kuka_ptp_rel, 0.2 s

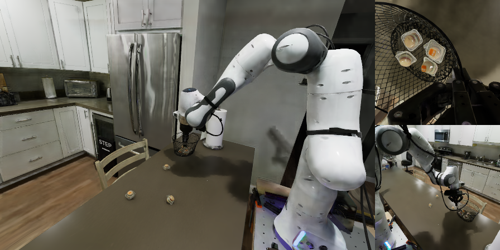R joints -5 14 -11 -126 -16 148 -24, 568 -179 158, 10 -23 -97, -38 89 -25, 4. Camera 226 562 575, 39 -86 -34, -90 -44 8

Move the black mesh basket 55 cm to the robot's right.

PTP_REL {A1 -0.10, A2 1.28, A3 0.02, A4 0.03, A5 -0.33, A6 0.97, A7 0.34}
GRIP(0.0)
